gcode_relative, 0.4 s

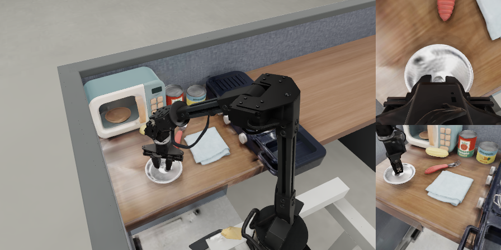R 276 135 51, 3 2 -100, -58 -82 -3, 16. Camera -145 265 621, 64 -30 -71, -43 -90 0

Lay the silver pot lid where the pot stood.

G91 G1 X82.0 Y55.7 Z-2.6 A0.0 B0.1 C-7.7 S0.0
